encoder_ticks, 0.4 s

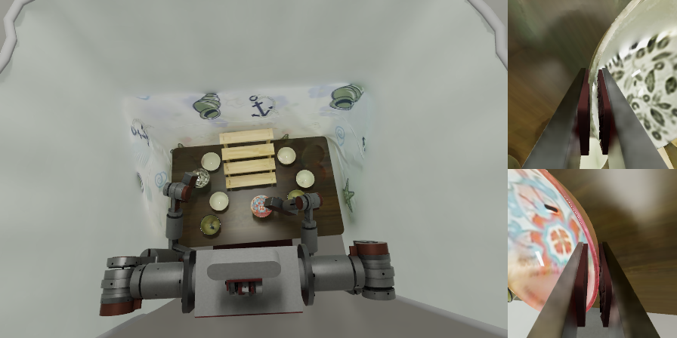R joints 96 -100 -94 -108 13 107 27, 285 -116 106, 8 39 -92, -30 -87 -39, 6. L joints -89 -102 110 -121 8 105 -76, 431 297 113, 29 -16 -94, 83 -45 33, 4. Camera 74 -34 1425, 32 0 -95, -4 -100 -1
3139,906,982,824,2198,3268,2360,6,1036,888,3301,669,2144,3243,1181,4

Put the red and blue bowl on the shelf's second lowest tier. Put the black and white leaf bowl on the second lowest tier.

3304,875,1001,873,2147,3353,2528,0,975,825,3468,675,2226,3343,1041,0
